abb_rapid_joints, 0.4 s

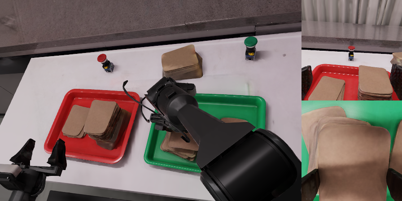R joints 41 106 -71 -5 56 51, 277 -64 76, 9 0 -100, -11 -99 -1, 84. L joints -1 -1 2 2 7 -6, 179 290 193, 100 1 -8, 2 -100 4, 100. Camera 10 -212 716, 46 34 -82, 14 -94 -31
T_ROB_R: MoveAbsJ [40.6,105.9,-70.6,-4.8,55.6,50.9], vmax, fine, tool0;
T_ROB_R: g_MoveTo 84.1;
T_ROB_L: MoveAbsJ [-0.7,-1.1,2.1,2.0,6.8,-6.4], vmax, fine, tool0;
T_ROB_L: g_MoveTo 99.8;

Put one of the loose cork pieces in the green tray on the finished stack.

T_ROB_R: MoveAbsJ [42.9,110.0,-71.1,-5.7,52.7,55.5], vmax, fine, tool0;
T_ROB_R: g_MoveTo 77.2;
